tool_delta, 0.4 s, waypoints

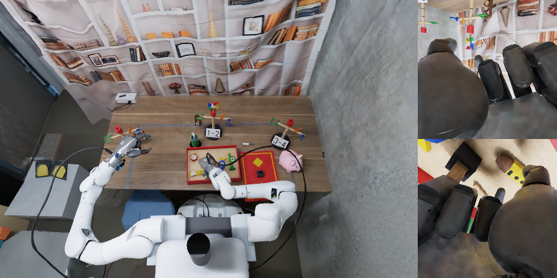R -64 1335 501, -1 100 1, 19 1 -98, 39, tips -40 -140 234, -38 -188 234, -9 -140 134, 11 -142 126, 27 -153 114. L -336 1089 558, 77 59 26, -2 -39 92, 36, tips -41 147 228, -41 192 229, -13 148 138, 9 151 137, 24 157 120. Camera 1416, -2 88 47, 100 2 0

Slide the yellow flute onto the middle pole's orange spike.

R501501527500500500502t500499500i500500500 L500500500500500500500i500500500
